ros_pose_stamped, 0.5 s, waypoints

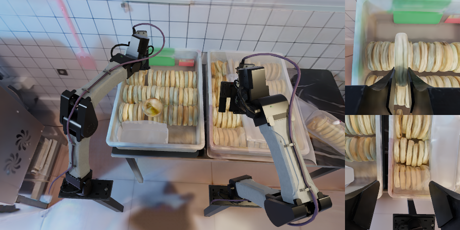R 261 -257 298, 70 0 -72, 0 -100 1, 83. L 533 112 208, 83 0 -56, 1 -100 1, 18. Camera -159 -44 922, 51 1 -86, 4 -100 2
right_pose: {position: {x: 0.2613, y: -0.2573, z: 0.2984}, orientation: {x: 0.927, y: 0.003, z: 0.376, w: 0.002}}
right_gripper: {position: 0.0827}
left_pose: {position: {x: 0.5326, y: 0.1121, z: 0.2081}, orientation: {x: 0.884, y: 0.009, z: 0.467, w: 0.003}}
left_gripper: {position: 0.0182}

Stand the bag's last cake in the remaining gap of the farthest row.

right_pose: {position: {x: 0.2607, y: -0.2572, z: 0.2979}, orientation: {x: 0.926, y: 0.006, z: 0.378, w: 0.002}}
right_gripper: {position: 0.0838}
left_pose: {position: {x: 0.5602, y: 0.1111, z: 0.1711}, orientation: {x: 0.894, y: 0.001, z: 0.448, w: -0.005}}
left_gripper: {position: 0.0158}
